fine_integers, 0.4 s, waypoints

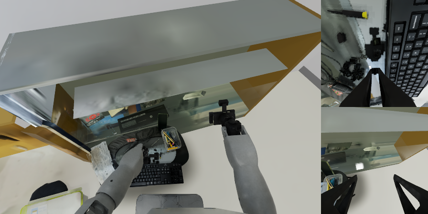R 586 -278 346, 77 -6 -63, 3 -99 14, 89. L 392 181 34, 1 0 -100, -100 -1 -1, 17. Base. Camera 161 61 1088, 53 0 -85, 0 -100 -1
58568,-27817,34618,27404,1378,12864,8936,39179,18107,3422,-22270,22058,-45,1654,0,0,0

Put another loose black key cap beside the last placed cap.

58567,-27817,34618,27405,1396,12863,8936,38587,17249,2439,-22731,21667,19,1044,-10,13,2
